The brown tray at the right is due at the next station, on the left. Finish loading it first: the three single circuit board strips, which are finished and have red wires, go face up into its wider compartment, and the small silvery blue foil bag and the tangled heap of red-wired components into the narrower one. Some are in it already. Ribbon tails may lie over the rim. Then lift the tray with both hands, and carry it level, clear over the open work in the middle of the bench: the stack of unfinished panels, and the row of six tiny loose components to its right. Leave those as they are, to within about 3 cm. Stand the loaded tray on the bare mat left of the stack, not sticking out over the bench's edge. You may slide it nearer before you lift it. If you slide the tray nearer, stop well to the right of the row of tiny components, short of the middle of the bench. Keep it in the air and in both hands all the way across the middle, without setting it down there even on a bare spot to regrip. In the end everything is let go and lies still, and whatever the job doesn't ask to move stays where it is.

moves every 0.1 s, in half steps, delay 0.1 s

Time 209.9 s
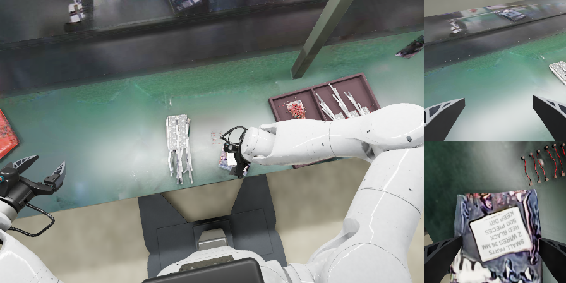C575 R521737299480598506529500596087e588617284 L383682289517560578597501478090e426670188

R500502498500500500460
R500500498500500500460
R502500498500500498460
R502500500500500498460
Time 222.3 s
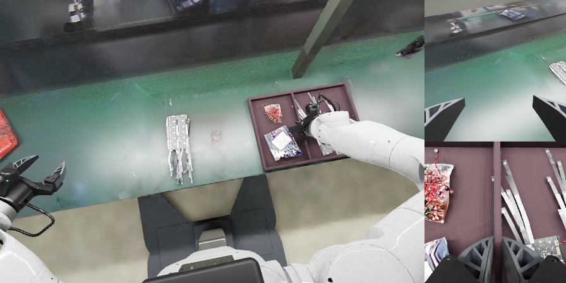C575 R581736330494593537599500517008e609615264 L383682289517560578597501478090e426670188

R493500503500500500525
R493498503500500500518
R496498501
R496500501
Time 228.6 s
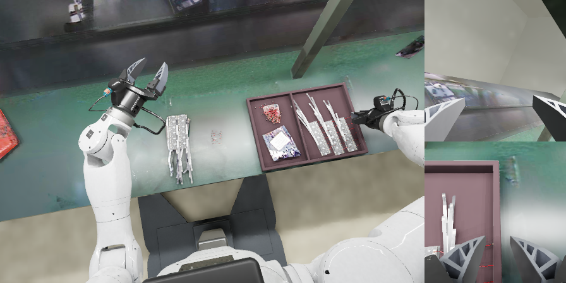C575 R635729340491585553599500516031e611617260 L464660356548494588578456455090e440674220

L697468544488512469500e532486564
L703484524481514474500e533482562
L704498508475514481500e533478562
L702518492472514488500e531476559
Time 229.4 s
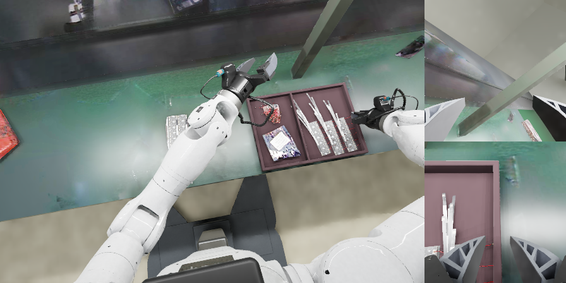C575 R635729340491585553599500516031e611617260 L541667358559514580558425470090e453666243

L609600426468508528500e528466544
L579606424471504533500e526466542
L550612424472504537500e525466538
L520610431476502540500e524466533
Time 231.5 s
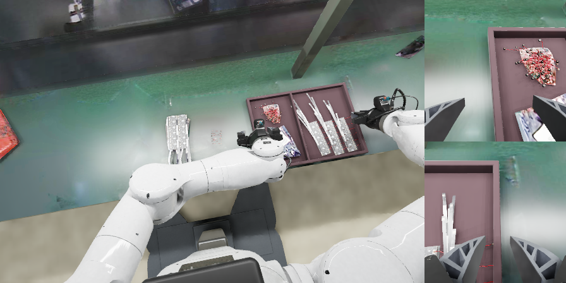C575 R635730340491584553599500516031e611618260 L539727324503581558599490510077e467647261

R500518498 L503524496500500500460
R500518500 L503526496500502500475
R500514500 L501524496500500500488
R500512502 L501520496
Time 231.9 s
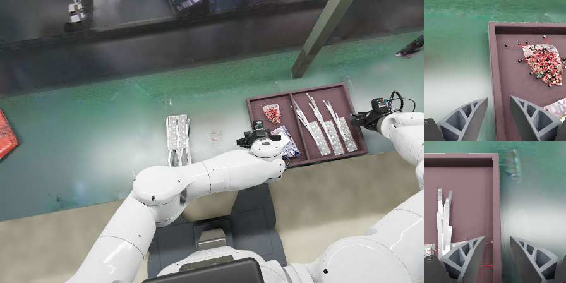C575 R635733339491585552599500516031e609620261 L539732324503581559599490510034e468648260

R500510502 L503516495
R500504502 L503510495
R500504502 L501510496
R500504502 L503510496
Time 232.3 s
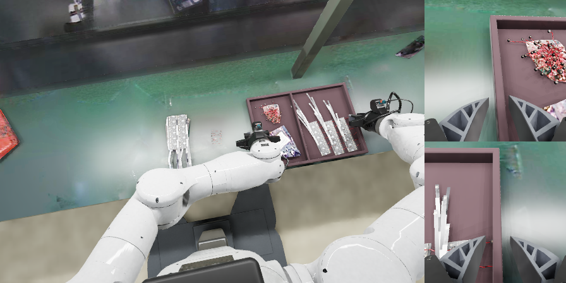C575 R635735339491585552599500516031e608622262 L539734324503581559599490510033e470649259

R498506502 L503512496
R500506502 L503512496e505512487
R500506502 L501510496e505512487
R500502502500500500469 L502510492496500499467
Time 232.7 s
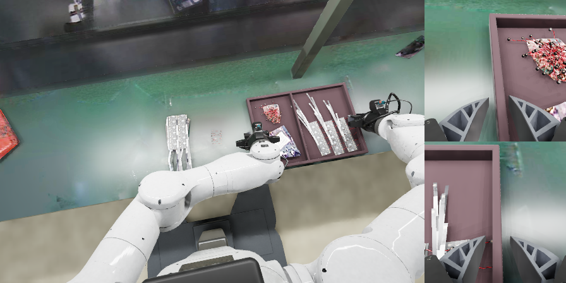C575 R635736339491585552599500516031e608623263 L539736324503581559599490510033e470650258

R498500502500500500469 L501504496498500500467
R498498502500500500483 L500502498500500500482
R502498502500500500491 L498502498500500500489
R502498502500500500491 L498502498500500500489
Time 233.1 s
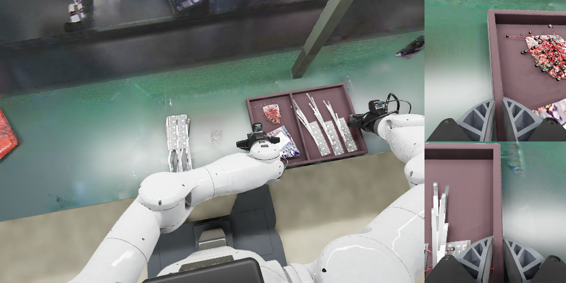C575 R635737339491585552599500517010e608623263 L540736324503581558599490509013e471651257

R502498502500500498491 L498502500500500500489
hold
hold
hold
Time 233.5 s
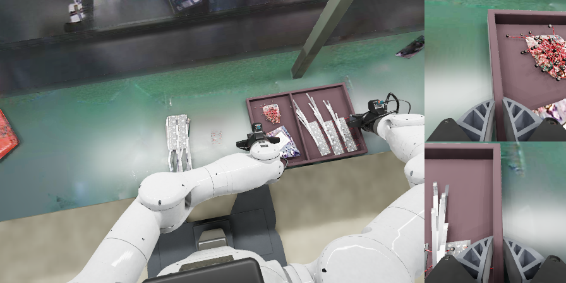C575 R634737339491585552599500517010e608623263 L539736324503581559599489510013e470651257

hold
R502494500 L500496498
R502488500 L500490498
R474458497 L473458494
R444430493 L442430494
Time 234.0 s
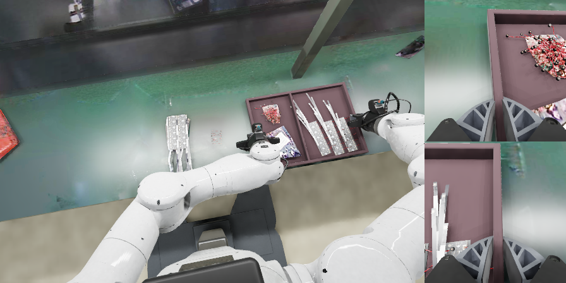C575 R633735339491585551598499517010e609621262 L538735322503581558599490510013e468651258

R459448500 L458450504
R487482502 L487482505
R504498499
hold
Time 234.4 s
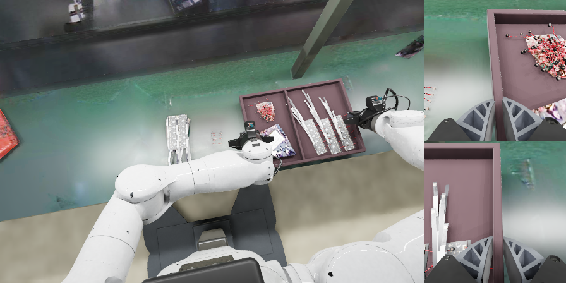C575 R627727338491585552599500517010e614613255 L532727322503581559599490509013e457650262

hold
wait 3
R474490497 L472490496
R446480493 L444480493
R430476494 L429476496
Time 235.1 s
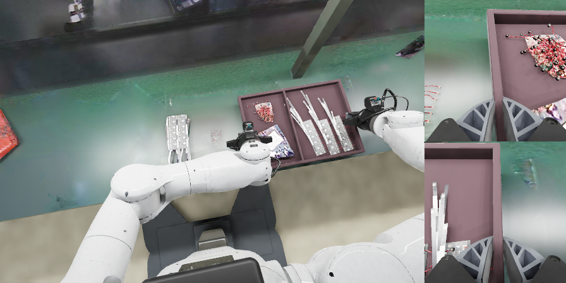C575 R624726337492585552599499517010e615612253 L529726321503581558599489509013e454650262

R456484497 L455486499
R456488497 L453490499
R442486493 L438488494
R426484493 L426486493
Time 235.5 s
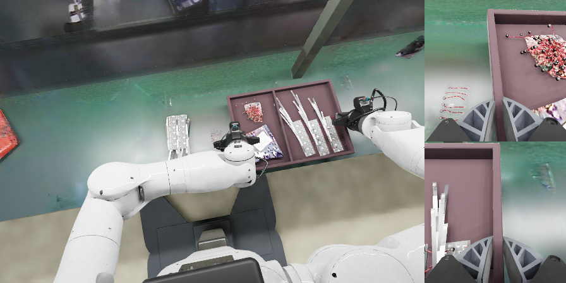C575 R613723336492585552599500517010e617610249 L518723320503581558599489509013e442649263

R454488497 L454490497
R454492497 L452494496e459482502
R440494494 L438494494e443478499
R426492493 L424494493
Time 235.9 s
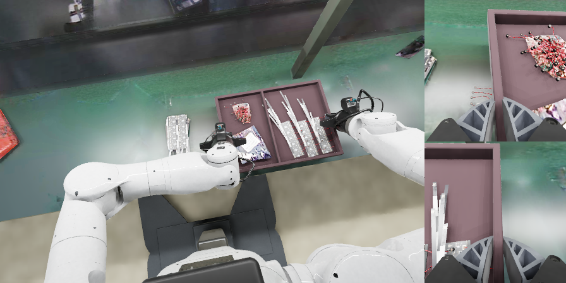C575 R602721334492585552599500517010e618610247 L507721318503581558599489510013e431646262

R454494497 L452496494
R454496497 L452500494
R438498494 L438500492
R424496493 L422500491
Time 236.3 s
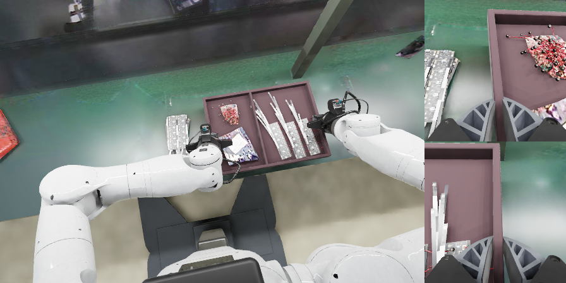C575 R589720333492585552599500516010e617610248 L494720317503581559599489510013e419643260

R452498496 L450500494
R452498496 L452502494
R440500492 L438502492
R424500491 L423502489
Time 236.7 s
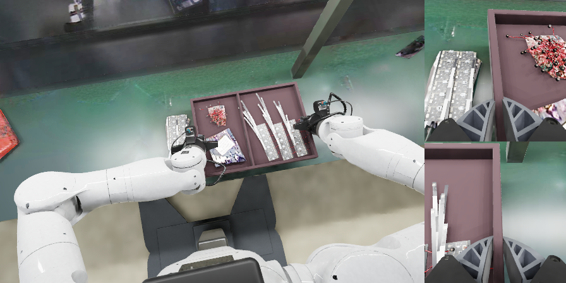C575 R577720331492585552599500516010e616610251 L482720315503581559599489510013e409640255

R452498494 L451502492
R452498496 L450502494
R438500494 L438500492
R424500491 L423502489
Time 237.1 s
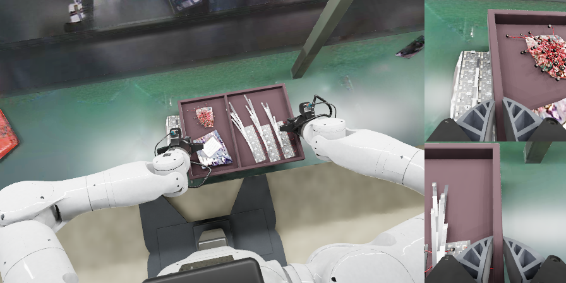C575 R566720330492585552599500516010e614611256 L471720314503581559599489510013e401637250

R452500494 L451502492
R452500494 L451502492
R438500492 L439500490
R425498489 L423502489
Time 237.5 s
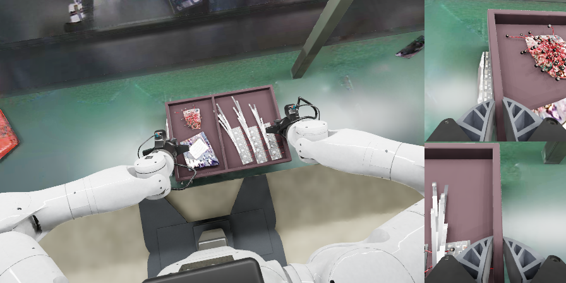C575 R557720329492585552599500516010e611612262 L461720313503581559599489510013e394633244

R452498494 L451502492
R452500494 L451502492
R438502492 L439502490
R425500489 L423502487
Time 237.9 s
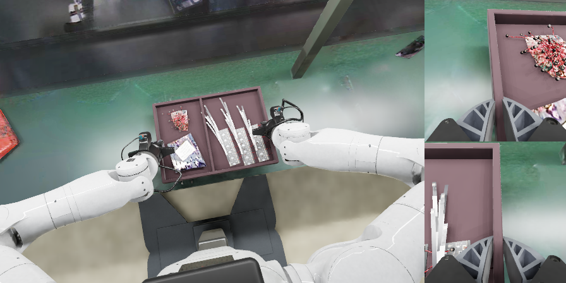C575 R543720327492585552599500516010e605614269 L448720311504581559599489509013e387628236

R453500493 L451502490
R451500492 L449502492
R438500492 L437500489
R422498491 L421502488
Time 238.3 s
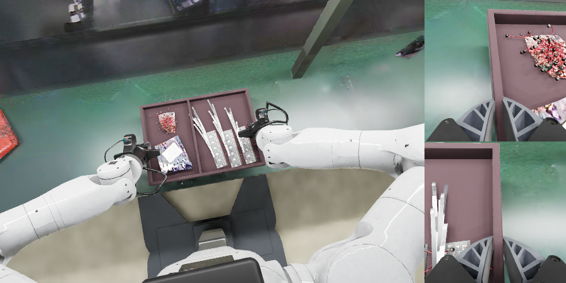C575 R532720325492585552599499516010e599616276 L437720309504581559599489509013e383624229

R452500494 L449502492
R452500494 L449502492
R438502492 L438502492
R423500489 L423502489
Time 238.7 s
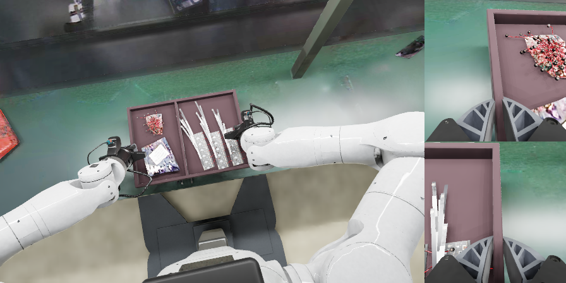C575 R521720324492585552599499517010e591619282 L426720308504581559599489509013e380620222

R453500493 L449502492
R453500493 L449502492
R438500492 L437502489
R423500489 L421502486
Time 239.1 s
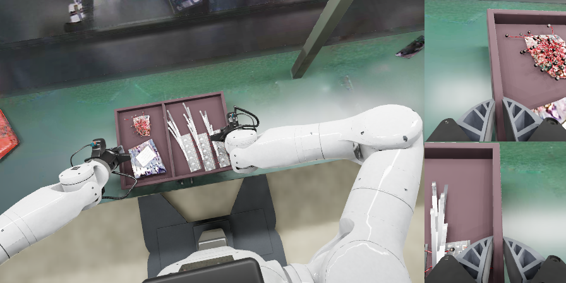C575 R509720322492585552599499517010e582622286 L414720306504581559599489509013e378616216

R451500492 L449502492
R453500493 L451502492
R440502492 L437502489
R425500489 L423502487
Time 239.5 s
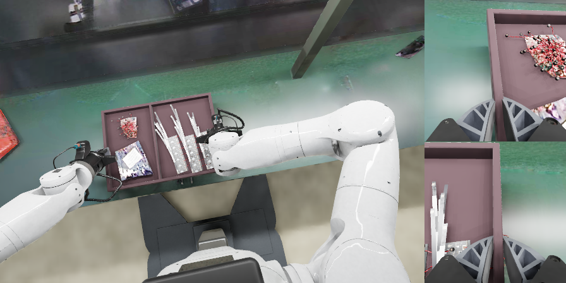C575 R500720321492585552599499517010e574625289 L405720305504581559599489509013e377614211

R453500493 L451502492
R453500493 L451502492
R439500490 L437502489
R423500489 L421502486
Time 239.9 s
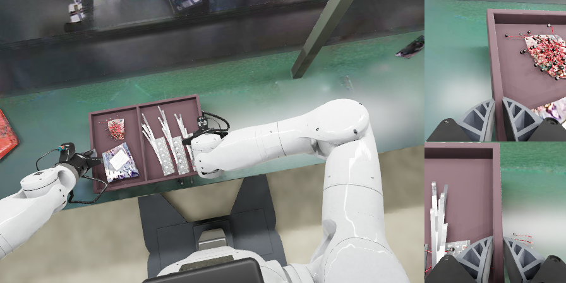C575 R487720319492585552599499517010e563628291 L392720303504581559599489509013e377612207

R451500492 L449502490
R453500493 L451502490
R439502490 L439502490498498502490
R425500487 L423502487
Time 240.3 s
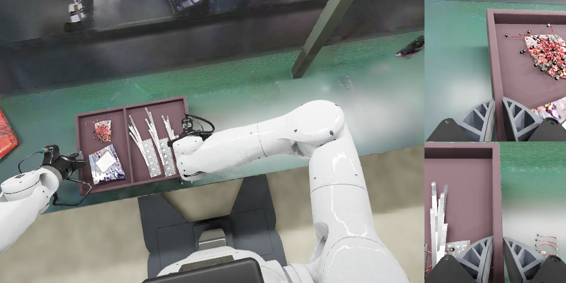C575 R475720318492585552599499517010e552630292 L380720301503581558599489510013e377611205

R453498491 L451502490
R453498491 L451502490
R439502490 L437502489
R425500487e429500490 L423502487
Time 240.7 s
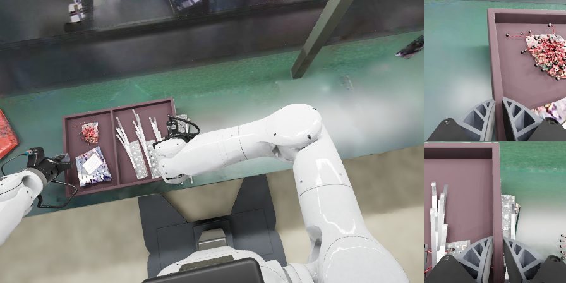C575 R466720316491585552599499517010e543632291 L371720300502581558599490510013e377611205

R453500491e454494495 L453502491
R455506493 L453510491
R442516493 L441518490
R431520488 L430522484
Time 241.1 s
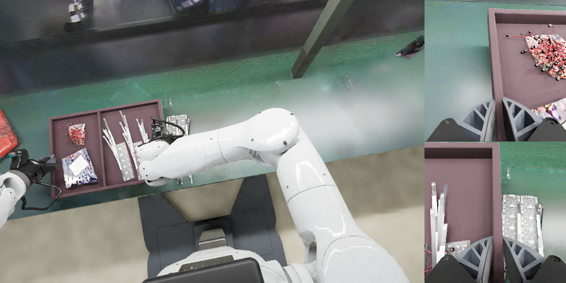C575 R454721315491585553599500517010e532633288 L359720299502581559599490510013e377611206

R459512492 L457516489
R479524494 L477530491
R483538494 L483542494
R485542491 L484546489
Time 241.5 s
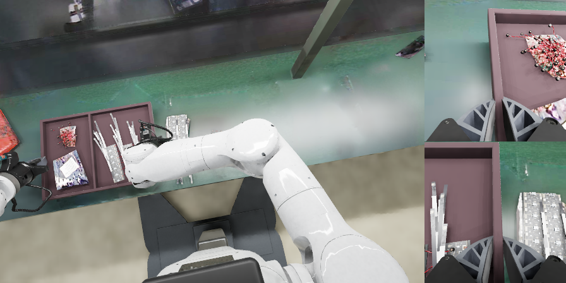C575 R445726314491585552599500517010e523636283 L350725297502581559599490511013e377615210

R487534493 L487538491
R489526496 L489532492
R491520496 L491526492
R493518496 L493522493
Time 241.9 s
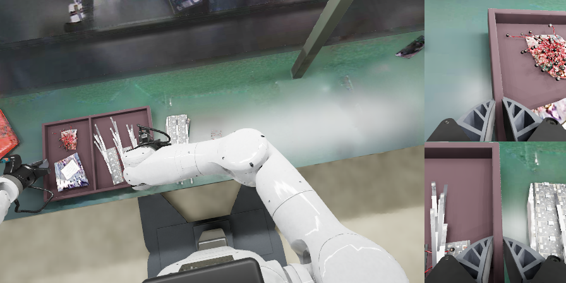C575 R443732313491585552599500517010e519640280 L348731297502581559599490511013e378618214

R496514497 L495518493
R500512498 L499516494
R501512496 L499516496
R499510496 L499514494
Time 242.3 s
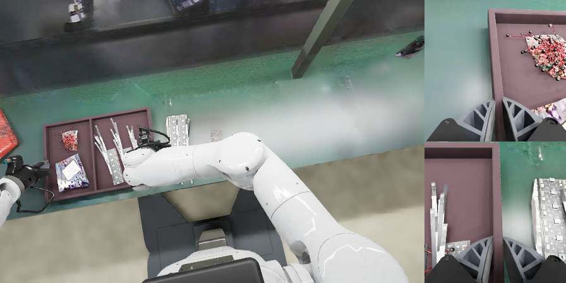C575 R443734313491585552599500517010e518641278 L348733297502581559599490511013e379620216

R498510498 L497514493
R498510498 L497514493
R500508498500498500523e505512495 L499510494498500500521
R498504498500498500523e507510497 L499506494498500500521
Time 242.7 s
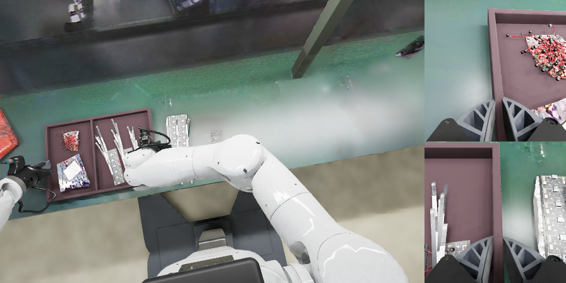C575 R443736314491584553598499517015e517642277 L348735297502581559599490510016e379622217

R499502496498500502517 L497504495500500500515
R497500493 L497504495
R497500493 L499506494
R494500491 L501504496
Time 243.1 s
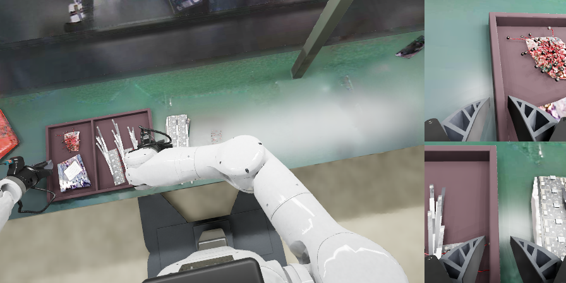C575 R443736314491585553599500517031e518643277 L347735297502581559599490511031e379622217

R493500493 L501504496
R495500493 L501504496
R495500493 L501504496
R493500493 L501504496
R493500493 L501504496
R495500493 L501504496
R495500493
R493500493
R493500493
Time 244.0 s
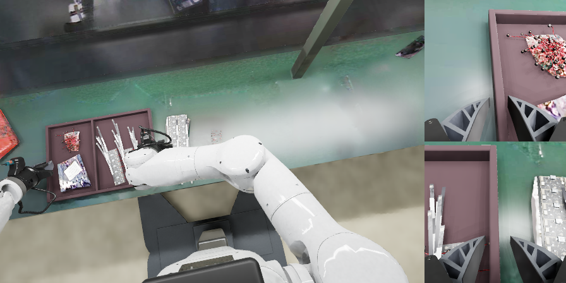C575 R443736314491585552599500517031e519642278 L347736296502581559599490511031e379621216

R495500493
R495500493
R493500493
R493500493
R495500493
R495468487 L501466494
R496436481 L502434488
R494422468 L496416481
R498426459 L497416473
R496460469 L499448484
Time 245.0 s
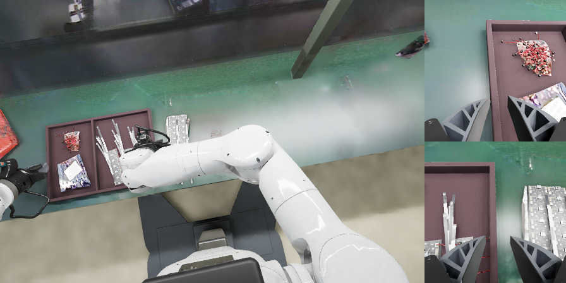C575 R444722309492585553599499516031e522638282 L349723291503582557599490510031e377614208

R495488487 L496478499
R497500493 L501494506
R497500493 L501494504
R497502493 L501494504
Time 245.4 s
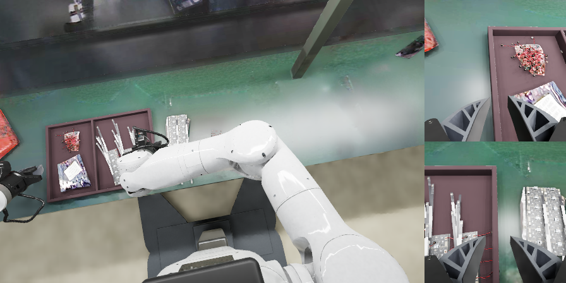C575 R444720308491585552599500517031e523636284 L348721290502581558599490511031e377611204

R497502493 L501496504
R497500493 L497496504
R495500493 L497496504
R495502493 L497496504
R495502493 L499496504
R495500493 L499496504
R495500493 L500496502
R496500491 L500496502
R496500491 L500496502
R496500491 L500498502
R495500493
R495502493
R495502493
R495500493
R495500493
R496500491
R496500491
R496500491
R496502491
R495502493
R495500493
R495500493
R495500493
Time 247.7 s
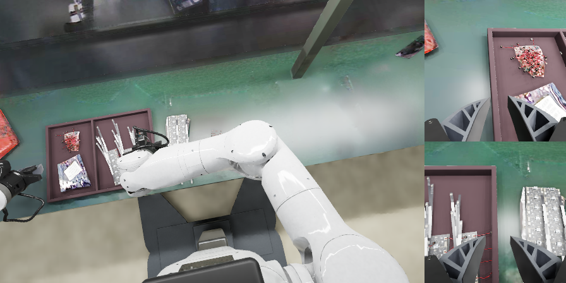C575 R444720309491585552599500517031e523636284 L348721291502581558599490511031e377611204

R495500493
R496500491
R497500493
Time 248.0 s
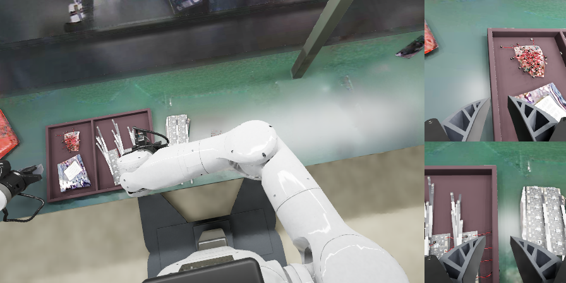C575 R444720308491585552599500517031e523636284 L348721291502581558599490511031e377611204

done
